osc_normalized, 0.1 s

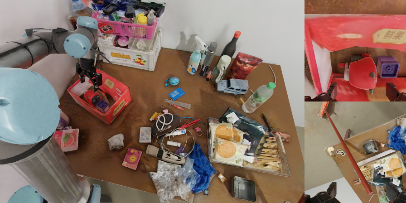R 372 -372 434, 47 -1 -88, 3 100 1, 87. L 448 548 136, -38 0 -92, 1 -100 0, 87. Camera 231 5 809, 42 30 -86, 58 -81 0

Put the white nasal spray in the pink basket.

[0.000, 0.000, 0.000, 0.000, 0.000, 0.000, -1.00, 0.003, 0.000, 0.034, 0.000, 0.000, 0.000, -1.00]
